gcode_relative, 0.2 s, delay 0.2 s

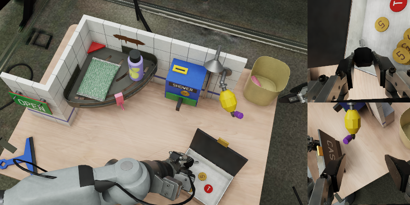R 537 -123 264, -3 56 -83, 81 -47 -35, 59. L 351 64 55, 51 -36 -78, -83 2 -55, 26. Camera 83 78 994, 41 14 -90, 32 -95 0

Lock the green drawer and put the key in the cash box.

T1 G91 G1 X0.0 Y0.0 Z0.0 A0.0 B0.0 C0.0 S59.8
T2 G91 G1 X0.6 Y0.3 Z0.2 A0.0 B0.0 C0.0 S0.0
